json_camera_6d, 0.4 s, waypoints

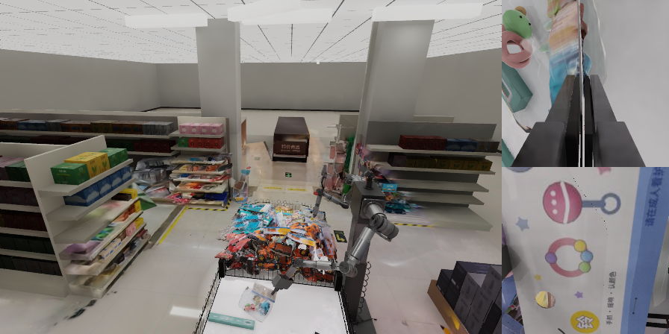R 661 555 2620, -23 97 10, 27 -3 96, 80. L 163 920 1803, -58 80 15, 71 41 57, 2. Camera 1596, 0 -94 -34
{"right": {"position": [0.661, 0.555, 2.620], "rotation": [-0.933, -0.252, 0.256, 0.272, -0.032, 0.962], "gripper": 0.080}, "left": {"position": [0.163, 0.920, 1.803], "rotation": [-0.399, -0.439, 0.805, 0.710, 0.408, 0.574], "gripper": 0.002}}

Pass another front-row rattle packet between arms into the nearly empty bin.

{"right": {"position": [0.662, 0.557, 2.620], "rotation": [-0.935, -0.245, 0.257, 0.273, -0.033, 0.961], "gripper": 0.055}, "left": {"position": [0.163, 0.920, 1.802], "rotation": [-0.399, -0.439, 0.805, 0.710, 0.408, 0.575], "gripper": 0.045}}
